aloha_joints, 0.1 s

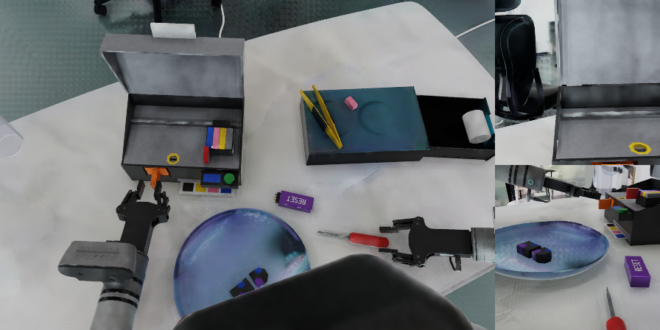R joints -13 85 -106 -39 134 87 -141, 168 -295 29, 44 77 -46, 87 -49 1, 36. L joints 17 -118 127 90 141 -6 -150, 395 97 84, 89 -36 -28, -38 -92 0, 27. Camera 101 10 725, 40 -14 -91, -34 -94 0
[0.301, -2.057, 2.218, 1.570, 2.459, -0.097, -2.620, 0.42, -0.222, 1.476, -1.843, -0.673, 2.347, 1.511, -2.469, 0.57]

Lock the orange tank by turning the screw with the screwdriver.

[0.301, -2.057, 2.218, 1.570, 2.459, -0.097, -2.620, 0.44, -0.221, 1.489, -1.848, -0.686, 2.339, 1.487, -2.463, 0.56]
